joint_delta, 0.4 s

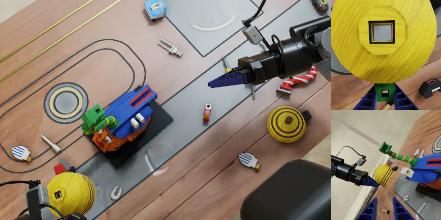R joints -13 -53 -8 -99 -135 65 -107, 402 -171 208, 39 92 0, 50 -21 -84, 21. L joints -75 101 -66 -111 117 62 79, 360 269 121, 19 -37 -91, -31 -90 30, 22. Camera 142 183 1201, 26 -21 -94, -63 -78 0

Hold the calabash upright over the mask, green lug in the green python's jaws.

R452549524506514532410499 L490493520475589489508478
